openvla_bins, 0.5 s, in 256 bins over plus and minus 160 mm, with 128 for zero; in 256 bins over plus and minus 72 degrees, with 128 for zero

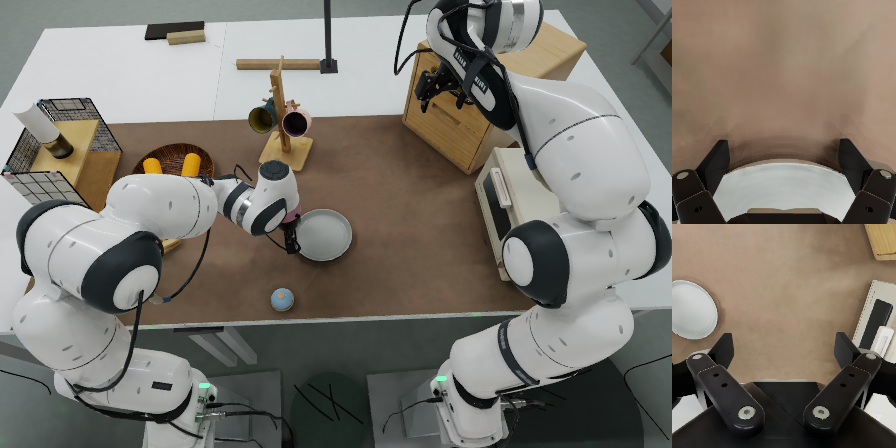R 252 -277 903, -6 51 86, 98 -13 14, 88. L -134 47 1163, 3 50 87, -10 -86 50, 88. Camera 1028, 0 -51 -86

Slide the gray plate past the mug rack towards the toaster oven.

128 128 128 128 128 128 255 170 124 129 128 128 128 255
